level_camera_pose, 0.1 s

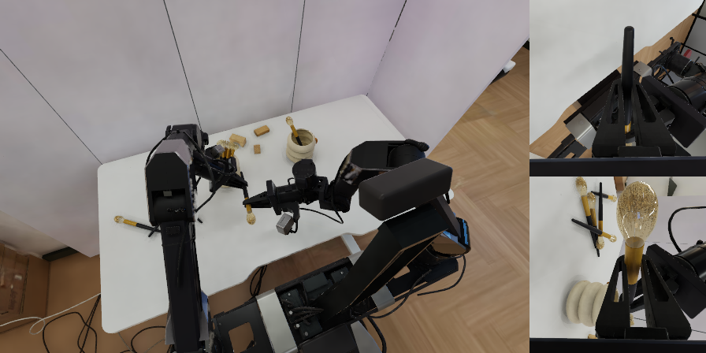R -43 636 334, -96 24 -10, -25 -97 5, 15. L -63 643 400, 73 68 0, 66 -71 23, 11. Camera 802, 0 83 55, 100 0 0
R489659333404524490475403505015 L484661350573568500566429523011

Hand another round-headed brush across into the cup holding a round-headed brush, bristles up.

R489660334404525490475403506000 L484661350573568500567429523000
